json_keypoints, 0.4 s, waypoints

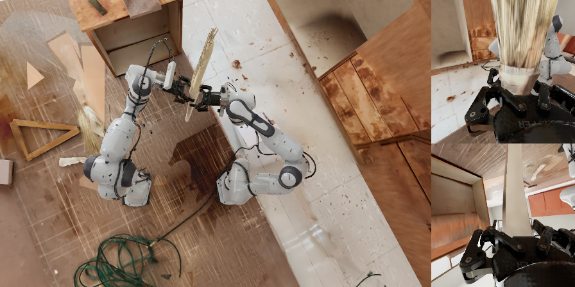R 453 -35 438, 12 94 -32, -98 17 14, 88. L 453 -50 500, -20 -93 -31, -98 16 14, 73. Camera -7 0 1842, 15 -12 -98, -1 -99 12
{"right": {"points": [438.3, -148.0, 475.6, 505.1, -44.2, 430.0, 400.0, -25.9, 445.2]}, "left": {"points": [476.4, 61.3, 537.0, 407.5, -42.9, 506.1, 498.1, -57.7, 493.2]}}

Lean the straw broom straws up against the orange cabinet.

{"right": {"points": [438.5, -147.2, 475.4, 483.5, -39.6, 432.9, 421.7, -28.9, 441.9]}, "left": {"points": [476.6, 61.5, 536.9, 427.3, -45.8, 503.1, 478.6, -54.2, 495.8]}}
